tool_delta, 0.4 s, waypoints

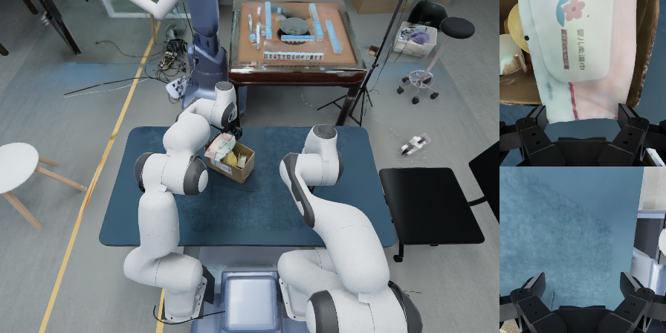R 214 931 479, -1 100 0, 2 0 -100, 85. L -106 1060 816, 0 100 0, -85 0 53, 75. Camera 1235, 0 86 51, 100 0 0

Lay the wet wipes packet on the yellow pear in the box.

L500508500500500500501
